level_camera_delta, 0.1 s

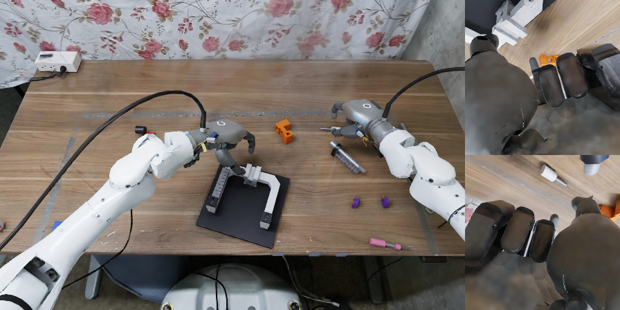R 301 782 621, -18 92 35, -17 32 -93, 30, tips -51 -135 239, -51 -174 239, -18 -133 139, 0 -134 138, 15 -145 126. L 29 760 478, 27 96 -6, 30 -2 95, 55, tips -68 131 222, -69 199 222, -27 150 121, -12 153 121, 8 162 108. Camera 866, 0 84 55, 100 0 0

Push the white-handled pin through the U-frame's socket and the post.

R504503505500499495501 L500500500500500500503t500500500i500500500
